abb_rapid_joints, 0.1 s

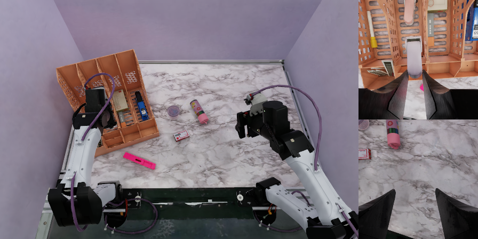R joints 19 50 53 -42 -1 0, 245 -216 208, 73 27 -63, 34 -94 0, 67. L joints 2 66 58 -44 -8 -10, 286 335 159, 59 16 -79, 27 -96 1, 22. Camera -146 58 961, 48 -2 -88, -2 -100 2
T_ROB_R: MoveAbsJ [19.2,50.2,53.2,-42.0,-1.3,-0.3], vmax, fine, tool0;
T_ROB_R: g_MoveTo 67.2;
T_ROB_L: MoveAbsJ [1.9,66.4,58.1,-44.1,-7.7,-10.4], vmax, fine, tool0;
T_ROB_L: g_MoveTo 22.0;

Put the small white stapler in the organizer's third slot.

T_ROB_R: MoveAbsJ [19.0,50.9,52.9,-42.4,-0.2,-0.3], vmax, fine, tool0;
T_ROB_L: MoveAbsJ [3.5,68.2,59.4,-39.6,-9.6,-10.5], vmax, fine, tool0;
T_ROB_L: g_MoveTo 0.0;
